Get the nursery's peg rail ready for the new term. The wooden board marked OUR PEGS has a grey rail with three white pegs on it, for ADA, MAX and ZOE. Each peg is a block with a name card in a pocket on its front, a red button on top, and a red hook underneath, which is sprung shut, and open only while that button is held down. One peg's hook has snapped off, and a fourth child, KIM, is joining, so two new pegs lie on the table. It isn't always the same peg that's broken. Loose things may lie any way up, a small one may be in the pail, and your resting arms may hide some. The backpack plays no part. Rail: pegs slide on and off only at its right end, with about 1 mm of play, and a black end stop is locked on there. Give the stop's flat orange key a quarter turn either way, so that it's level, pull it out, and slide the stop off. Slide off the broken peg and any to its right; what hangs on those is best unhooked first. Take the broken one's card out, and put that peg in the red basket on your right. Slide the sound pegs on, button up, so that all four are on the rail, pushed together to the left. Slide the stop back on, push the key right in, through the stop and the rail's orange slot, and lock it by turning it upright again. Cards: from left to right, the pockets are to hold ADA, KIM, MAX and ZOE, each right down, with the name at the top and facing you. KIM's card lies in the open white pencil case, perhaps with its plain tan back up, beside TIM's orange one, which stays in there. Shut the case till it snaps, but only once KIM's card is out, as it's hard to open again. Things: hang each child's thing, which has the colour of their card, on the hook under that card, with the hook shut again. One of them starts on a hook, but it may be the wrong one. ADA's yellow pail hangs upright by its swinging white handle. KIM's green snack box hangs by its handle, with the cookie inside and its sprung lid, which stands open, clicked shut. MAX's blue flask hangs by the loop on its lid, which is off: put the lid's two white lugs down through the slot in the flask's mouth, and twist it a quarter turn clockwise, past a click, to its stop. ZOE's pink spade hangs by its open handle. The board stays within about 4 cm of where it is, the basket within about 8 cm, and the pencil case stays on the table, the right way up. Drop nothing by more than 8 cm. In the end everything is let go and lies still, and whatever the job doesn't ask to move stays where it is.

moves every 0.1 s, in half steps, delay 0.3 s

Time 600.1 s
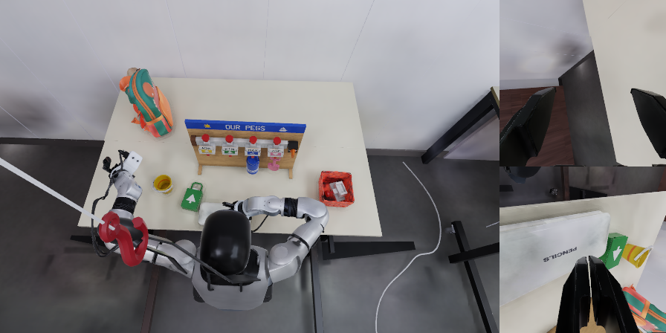C563 R476745325438578506422438501000e551704315 L376723369442553561557581484070e411688298

L551514517499482473500
L553514511496486474500e520512534
L562518509494490474500e523512533
L567520511492492473500
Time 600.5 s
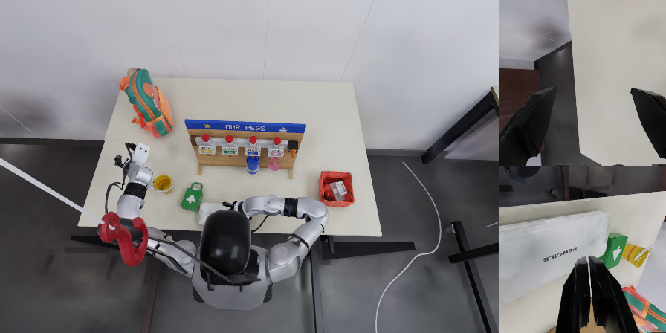C563 R476745325438578506422438501000e551704315 L386729372445567550573568490070e415689307

L568518507492492475500
L573522504488494474500
L578522503488496472500
L575520498488496474500
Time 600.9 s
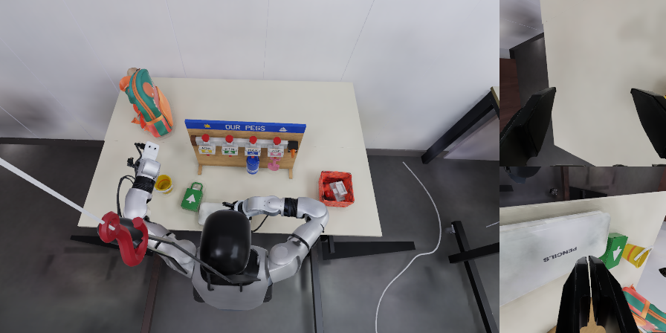C563 R476745325438578506422438501000e551704315 L396735372452577541582556491070e420692313

L578518495488496474500
L578518493486498474500
L582518488484500473500
L582516486484502475500
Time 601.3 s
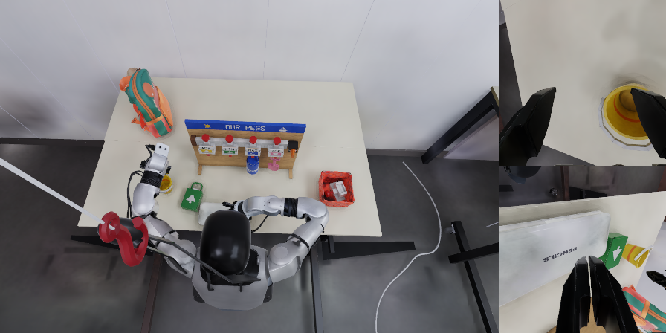C563 R476745325438578506422438501000e551704315 L407741371461586532589544488070e424693317

L584514486484502475500e527488517
L585514482484504475500e527488515
L580514479483504477500
L579516481483504477500
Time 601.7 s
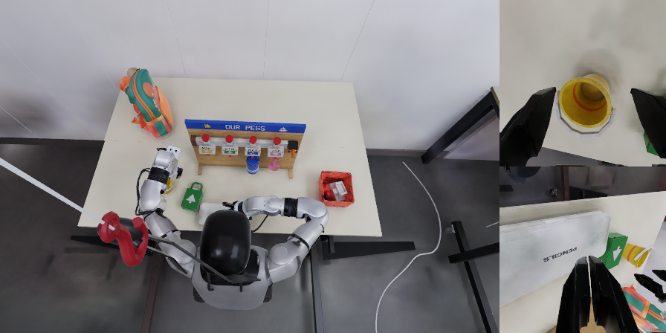C563 R476745325438578506422438501000e551704315 L420746367474594521594530484070e428694321

L558506490487504484500
L545502493491502487500
L541500494495502488500
L542498496495502488500
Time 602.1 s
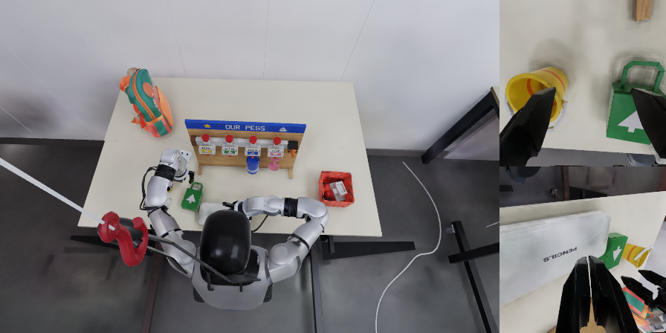C563 R476745325438578506422438501000e551704315 L433750363487599508597514480070e432694323

L542498498497502487500
L537496501496504491500
L530494503498502491500
L524494502500502494500
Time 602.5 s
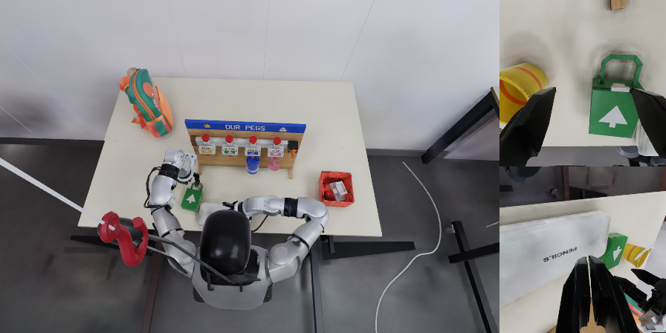C563 R476745325438578506422438501000e551704315 L438752360492600502597508479070e435695325

L517492504501502496500
L526492503500502492500
L526494504500502494500
L517492506
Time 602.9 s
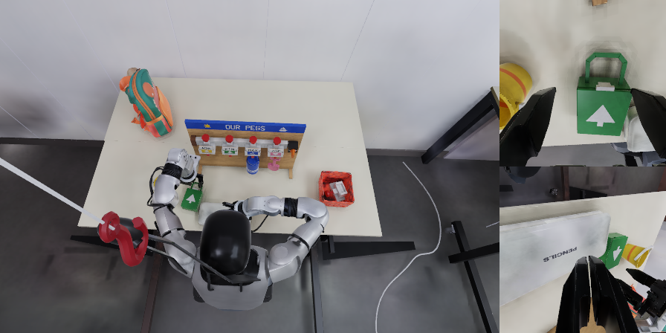C563 R476745325438578506422438501000e551704315 L441753359495600500598504479070e437696325

L515488508
L510486511504502499500
L510486511504502499500
L508486510506502500500
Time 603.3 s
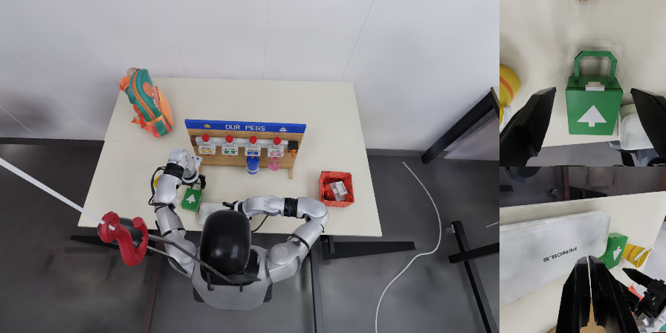C563 R476745325438578506422438501000e551704315 L444754358498600497598501479070e438696326

L508486510506502500500
L512490509505502497500
L511494507
L503498505
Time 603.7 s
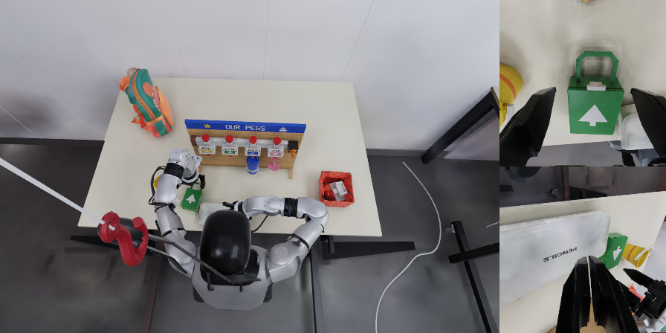C563 R476745325438578506422438501000e551704315 L443753359497600498598502479070e438696326

L496498501
L496500501
hold
hold
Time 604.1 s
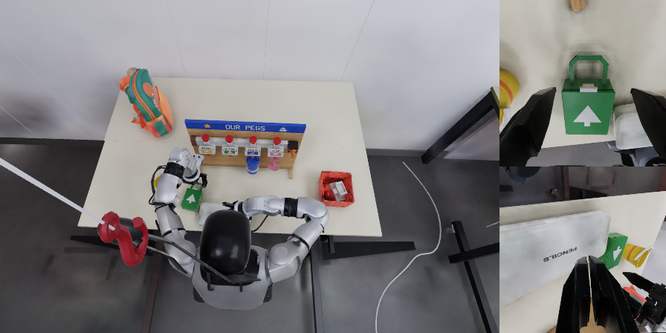C563 R476745325438578506422438501000e551704315 L445753360499600499598501478070e438695326

hold
hold
hold
L500518500
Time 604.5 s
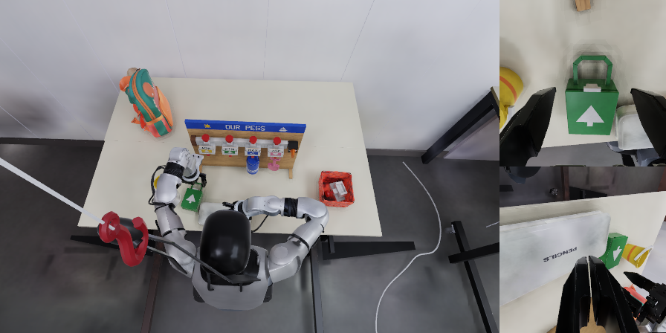C563 R476745325438578506422438501000e551704315 L445752360498600500598502478070e438696326

L500532500500502498500
L500540498
L496534499
L496526501502502500500
L496522501
L496520499
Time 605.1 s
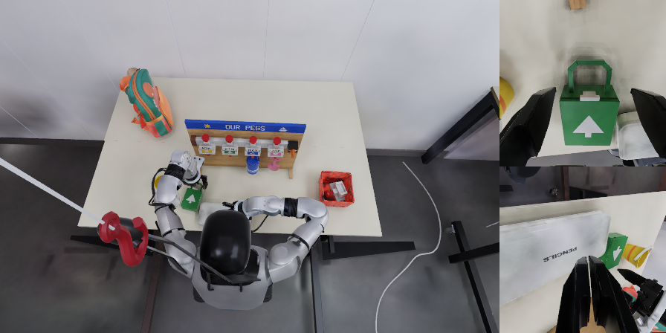C563 R476745325438578506422438501000e551704315 L445758359500600500597500477070e437698326

L494520500
L496520499
L494520499
L496514499
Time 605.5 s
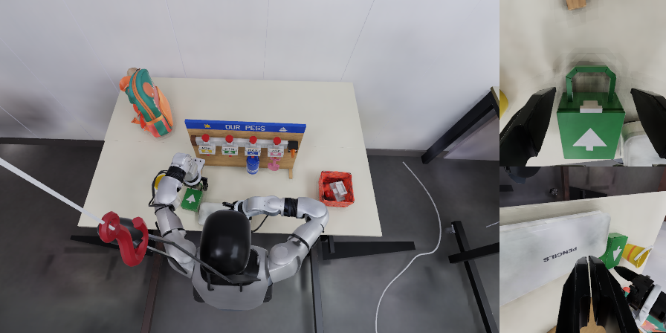C563 R476745325438578506422438501000e551704315 L445761360500600501597500476070e437700325

L496508499
L496504499
L494502499500498502460
L494504499500498502460
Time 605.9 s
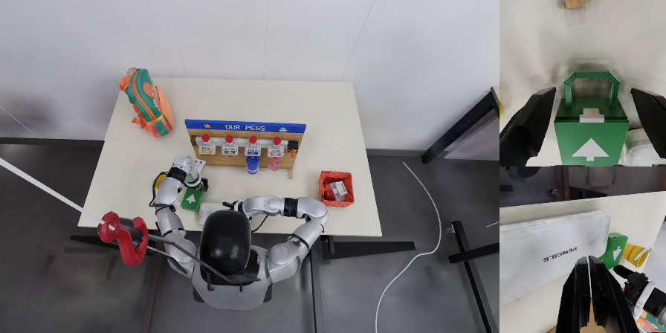C563 R476745325438578506422438501000e551704315 L446763360500600501597500476070e437701325

L497502497500498500460
L497502497500498500460
L499502498500500500460
L500502498500500500460
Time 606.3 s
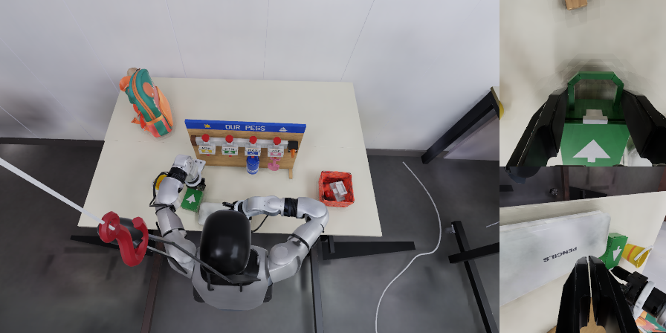C563 R476745325438578506422438501000e551704315 L445763360500600501597501476046e437701325

hold
hold
hold
hold
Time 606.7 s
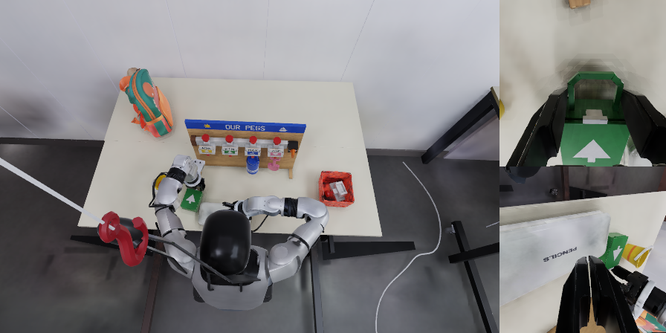C563 R476745325438578506422438501000e551704315 L445763360499600501597501477046e437701325

R506472501498514510500 L496464499500500498490
R512444503496526517500 L494424499503500495490
R519426505494536525500 L484400500513500483490
R522426503493536529500 L477398500522502470490
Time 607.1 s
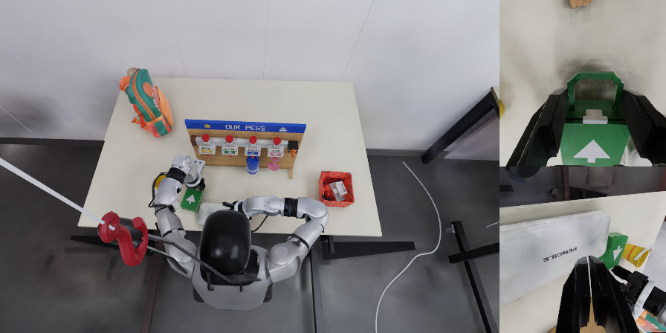C563 R476744326438578507422437503000e553703314 L444763360499600502597501477046e434700324

R531432508493536529500 L477400492529508468490
R533434506493534529500 L494400484535516470490
R541438510493534529500 L500406469536524480490
R548442514493536529500 L501414457536530488490
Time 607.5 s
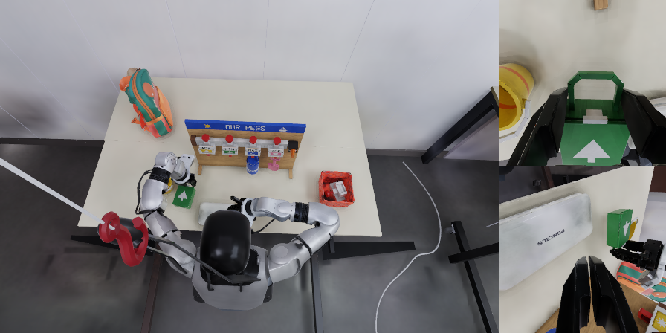C563 R481732328430568520435427522000e560699306 L437747358511599511597491479046e425694317

R556448516493534529500 L505440456530536503490
R560450517493532529500 L502464461527534517490
R539464510495520521500 L503480480519524515490
R538464514495522521500 L514486495521520514490
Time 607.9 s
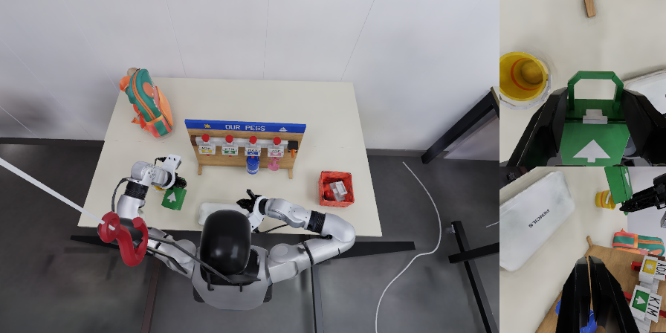C563 R492722332427558536455419538000e566692294 L434734351520594526593490465046e414689305

R549464519492528523500 L521488507528520513490e494488476
R547474518493524519500 L518490509524516510490e495488478
R547472518492524523500 L537492518527516501490
R557470521492528525500 L548494529530516497490
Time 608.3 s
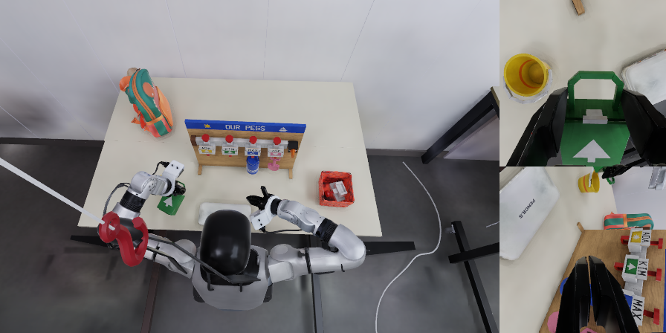C563 R499716333426551544468416544000e567685283 L435732348515593533588503453046e411687298

R551478519491526520500 L542488529528512495490
R554478522490526522500 L553488528527512490490
R564478524490530524500 L564488531531512485490
R564480524491530518500 L559488527528510487490
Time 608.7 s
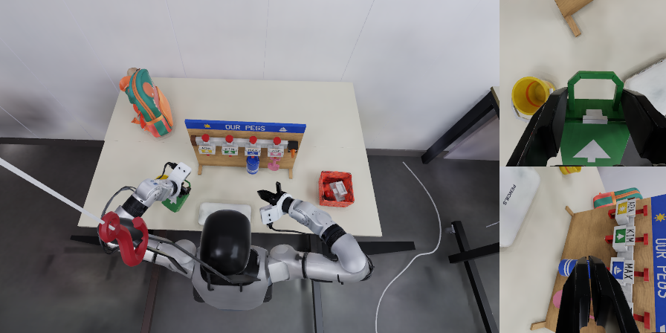C563 R508710337429544555486415550000e564677274 L442731351518587547582513445046e410687296

R566484523493528521500 L564486523526508480490
R574486527493528521500 L569488522523504475490
R579488528493530521500 L569490520521504474490
R584490527491530518500 L566492515516502471490
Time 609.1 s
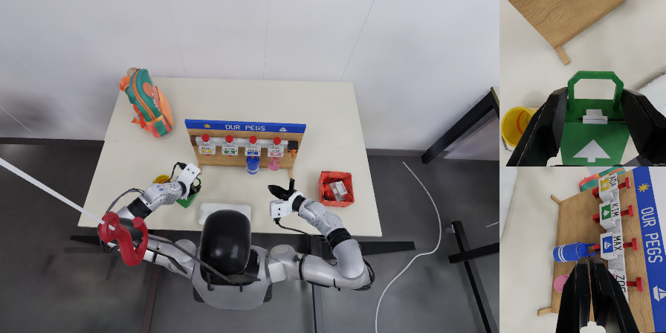C563 R517706340432538563502416554000e562674270 L451731354527578556580514442046e410688297

R588494526489530520500 L563494512512498470490
R594494530491532520500 L563494512510496468490
R592496529491530518500 L557494510508494469490
R592496529493528519500 L551496511507492471490
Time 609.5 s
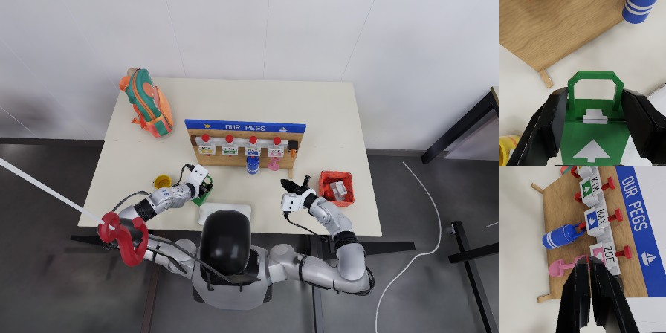C563 R529703345438533571519418554000e563675269 L463733356539569561581506442046e411691299

R594496530493528519500 L549498510507490471490
R571496522497522514500 L534494511507494479490
R531474524509508506500 L523488524518488484490
R497452528518494501500 L517486537528482488490
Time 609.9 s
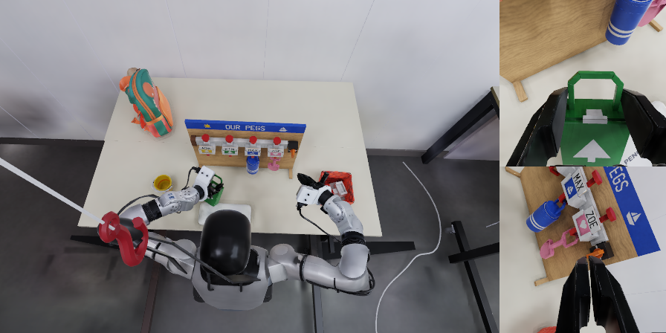C563 R541701349445530578533422554000e564677269 L471735356546562564583494445046e412695302

R489450526519492499500 L516486535526484488490
R482448529517494492500 L512480534529486491490
R473448532515494483500 L505476536532482496490
R466446537516494479500 L510476534532484496490
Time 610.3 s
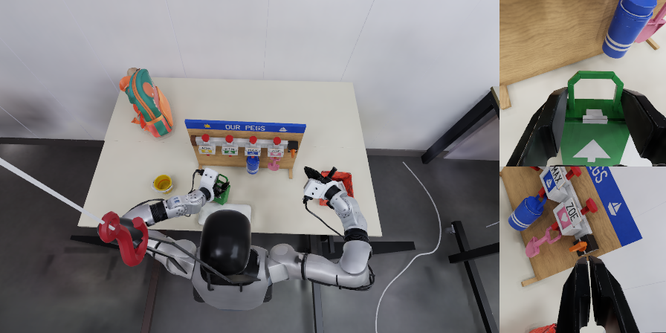C563 R544695354445523580537420548000e565679273 L476737359547552572587489452046e414702306

R469456548503504480500 L509470529534484494490
R475464560490514483500 L508470527536484495490
R477470564483518487500 L509468521534486494490
R469478556477516494500 L512462518534486494490
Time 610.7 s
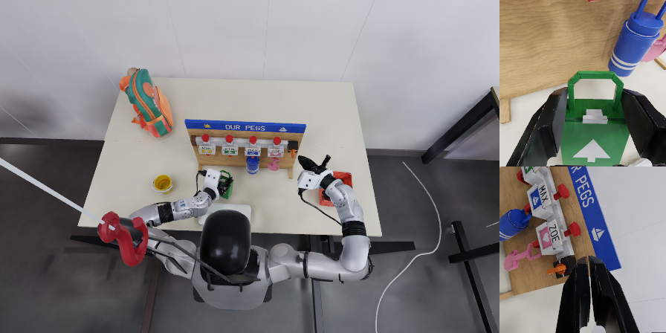C563 R537687360443522579526414543000e566681279 L477736364539540583591494460046e417708309

R466482551475518500500 L509460513534486494490
R459488549472516503500 L512458509535486492490
R479498534479514501500 L507464506526492494490
R480504530482512499500 L509462504526492494490
